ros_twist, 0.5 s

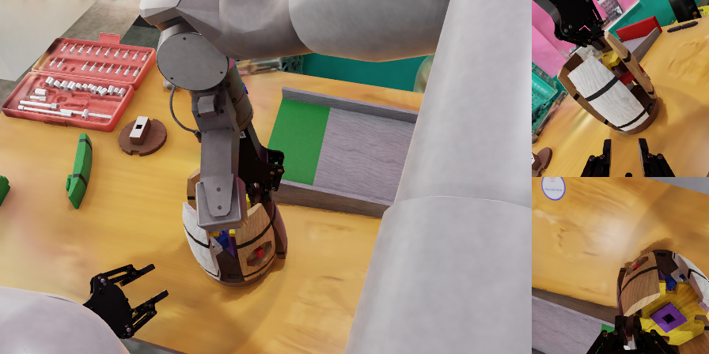R 416 -74 159, 3 -17 -99, -14 98 -17, 11. L 301 60 87, 76 -60 -24, -61 -56 -56, 32. Camera 12 -202 725, 60 17 -78, 19 -98 -8

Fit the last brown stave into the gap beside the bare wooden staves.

right_twist: {linear: {x: -0.001, y: 0.003, z: 0.017}, angular: {x: 0.00, y: 0.00, z: 0.00}}
right_gripper: {position: 0.000}
left_twist: {linear: {x: 0.000, y: 0.000, z: 0.000}, angular: {x: 0.00, y: 0.00, z: 0.00}}
left_gripper: {position: 0.033}
